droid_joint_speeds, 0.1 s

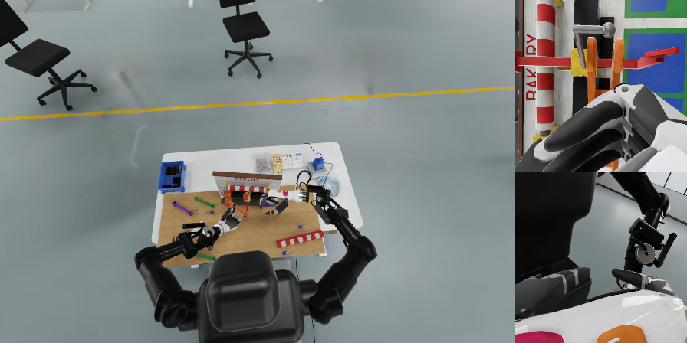R joints 56 -42 35 76 -59 45 29, 332 -56 393, -70 68 -23, 63 73 25, 22, tips -25 122 188, -26 166 195, -32 130 140, -50 131 137, -69 135 136. L joints -44 25 -11 -92 -73 21 -20, 443 83 165, 91 -40 10, 10 -4 -99, 23, tips 25 125 189, 26 170 195, 33 132 138, 50 134 137, 68 137 134. Camera 8 -25 1314, 49 -1 -87, -2 -100 0

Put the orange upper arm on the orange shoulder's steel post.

[0.00, 0.00, 0.00, 0.00, 0.00, 0.00, 0.00, 0.72, 0.000, 0.000, 0.000, 0.000, 0.000, 0.000, 0.000, 0.000, 0.000, 0.000, 0.000, 0.000, 0.000, 0.000, 0.000, -0.18, 0.30, 0.18, 0.13, 0.40, -0.08, 0.87, 1.00, 0.000, 0.000, 0.000, 0.000, 0.000, 0.000, 0.000, 0.000, 0.000, 0.000, 0.000, 0.000, 0.000, 0.000, 0.000]
